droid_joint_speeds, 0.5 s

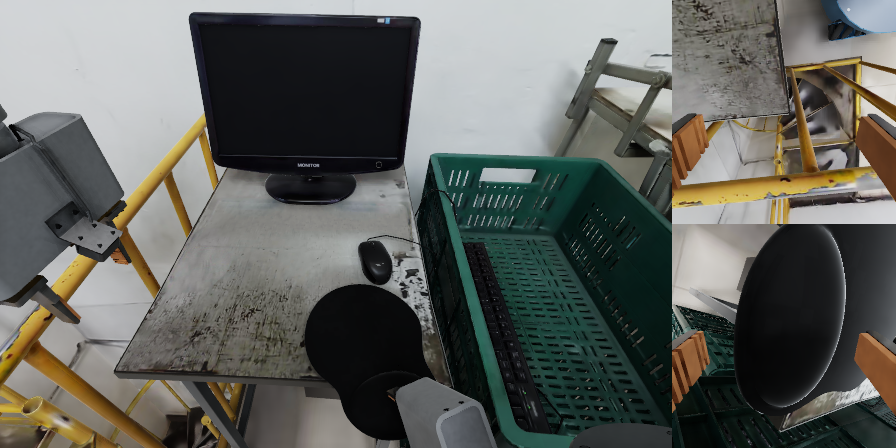R joints -143 -78 115 -124 84 -6, 427 -84 32, 57 23 -79, 74 29 61, 68. L joints -69 69 -73 -118 110 42, 501 250 220, 1 0 -100, -99 17 -1, 68. Base. Camera 296 0 482, 75 1 -66, 0 -100 -1

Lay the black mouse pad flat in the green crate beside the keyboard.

[-0.20, 0.00, 0.03, -0.32, 0.05, 0.01, 0.00, 0.00, 0.00, 0.00, 0.00, 0.00, 0.00, 0.01, 0.000, 0.000, 0.000]
